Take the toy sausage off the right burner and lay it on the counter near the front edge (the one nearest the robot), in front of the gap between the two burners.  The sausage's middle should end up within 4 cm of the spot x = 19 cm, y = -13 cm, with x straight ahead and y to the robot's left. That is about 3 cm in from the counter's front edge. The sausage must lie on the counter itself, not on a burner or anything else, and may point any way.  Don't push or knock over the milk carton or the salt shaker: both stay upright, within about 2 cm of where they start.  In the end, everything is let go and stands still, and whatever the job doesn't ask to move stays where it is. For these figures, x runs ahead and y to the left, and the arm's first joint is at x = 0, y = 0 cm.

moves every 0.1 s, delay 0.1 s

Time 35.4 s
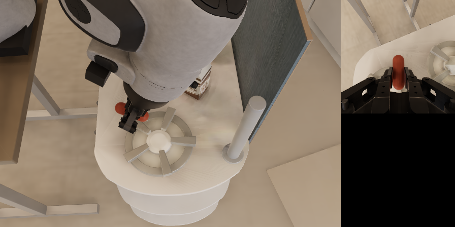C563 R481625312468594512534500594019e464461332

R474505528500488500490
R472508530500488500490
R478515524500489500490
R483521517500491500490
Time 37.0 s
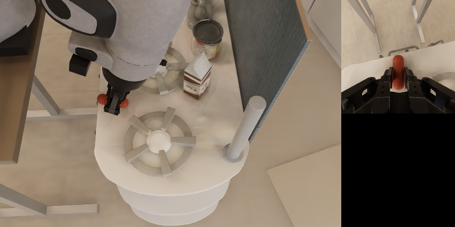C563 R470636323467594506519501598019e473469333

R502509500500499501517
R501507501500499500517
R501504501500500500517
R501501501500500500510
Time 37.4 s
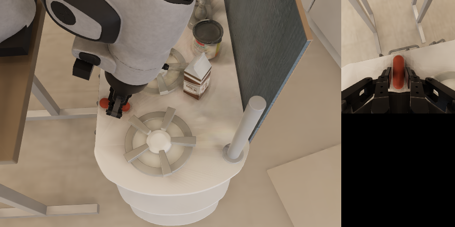C563 R470638323466594506518501598030e475470333

R501495501
R501490500
R500478501
R500466501
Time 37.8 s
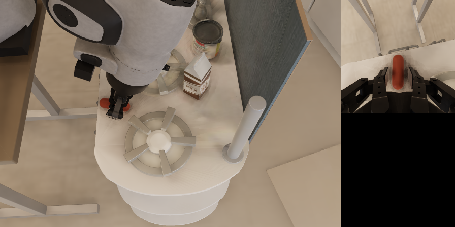C563 R471639323466594506518501598036e476471333

R499454501
R497446501
R495448501
R493454502
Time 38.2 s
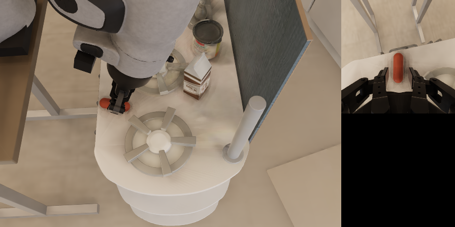C563 R472633322466594505518501598036e471466335

R491465503
R490474504
R490481504
R491486503
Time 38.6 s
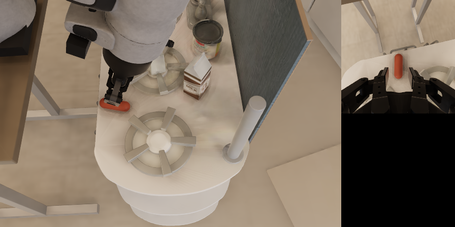C563 R473624322467594505518501598036e462458338

R492488503
R492489502
R492489502
R492489502
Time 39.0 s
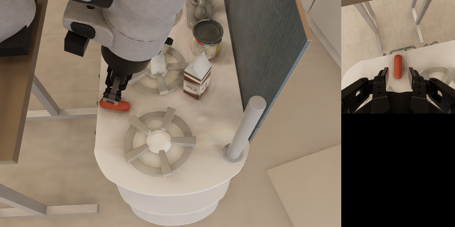C563 R472623322467594505518501598036e461457338

R494490502
R496492502
R498495502
hold
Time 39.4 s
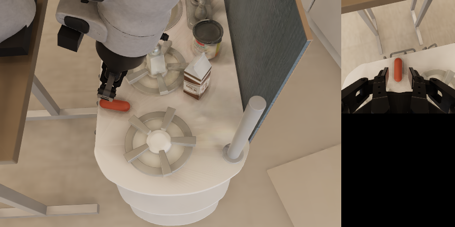C563 R471621323466594506518501598036e458455339

hold
R501503499
R501503499
R501503499
R501503499
R501503499
R501503499
R501503499
R501503499
R501503499
R501502499
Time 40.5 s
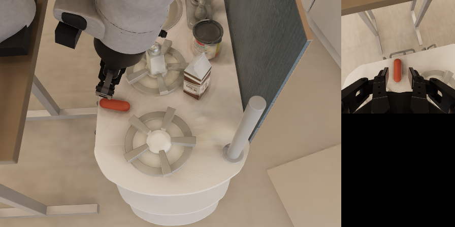C563 R470620323466594506518501598036e457455340

R501502499
hold
hold
hold
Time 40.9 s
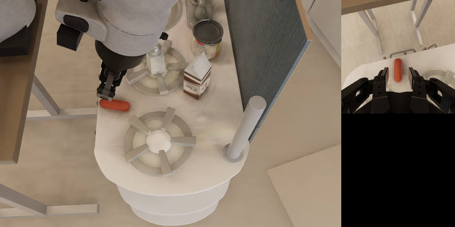C563 R470621323466594506518501598036e458455339

hold
hold
hold
hold
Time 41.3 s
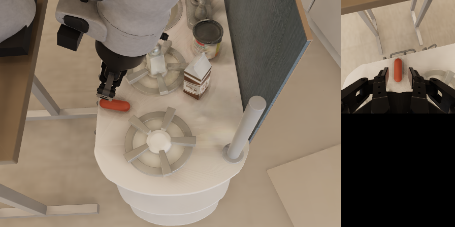C563 R470621323466594506518501598036e458455339

hold
hold
hold
hold
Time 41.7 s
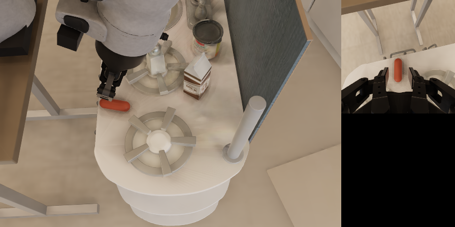C563 R470621323466594506518501598036e458455339

hold
hold
hold
hold
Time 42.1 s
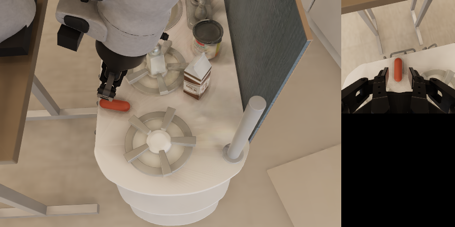C563 R471621323466594505518501598036e458455339

done
